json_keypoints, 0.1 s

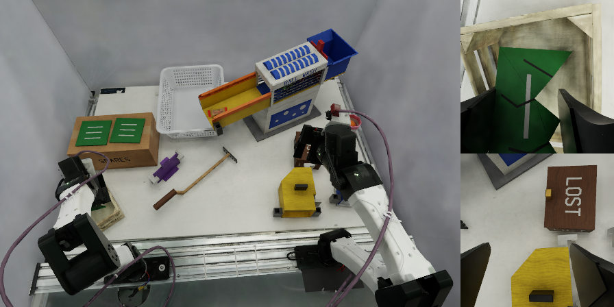R 285 -262 216, 84 0 -54, -12 -97 -20, 84. L 220 467 49, 33 38 -87, 38 -89 -25, 59. Camera -141 10 932, 51 -3 -86, -7 -100 -1
{"right": {"points": [184.0, -262.1, 280.2, 291.7, -211.4, 226.1, 278.9, -312.1, 205.4]}, "left": {"points": [181.4, 421.7, 152.9, 235.3, 432.2, 39.2, 205.5, 502.5, 58.9]}}

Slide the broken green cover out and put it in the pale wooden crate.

{"right": {"points": [184.1, -262.2, 280.4, 291.8, -211.5, 226.4, 279.0, -312.2, 205.7]}, "left": {"points": [181.5, 421.8, 153.2, 235.1, 433.5, 39.8, 206.2, 501.9, 59.1]}}
